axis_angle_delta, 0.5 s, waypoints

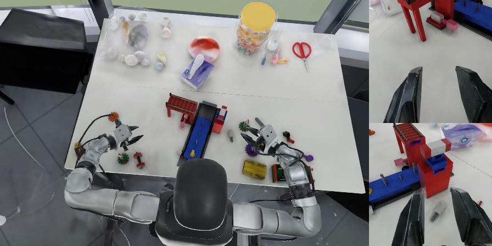R 297 -170 157, 60 70 -38, 76 -65 0, 26. L 280 228 99, 59 -68 -43, -80 -58 -16, 33. Camera -41 37 993, 39 2 -92, 9 -100 2

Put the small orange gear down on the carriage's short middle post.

right position: 0.2 -0.4 0.2; rotation: 0.05 -0.10 -0.99 0.7; gripper: 2.6
left position: 3.0 9.4 -2.3; rotation: -0.13 0.14 0.98 37.7; gripper: 3.4
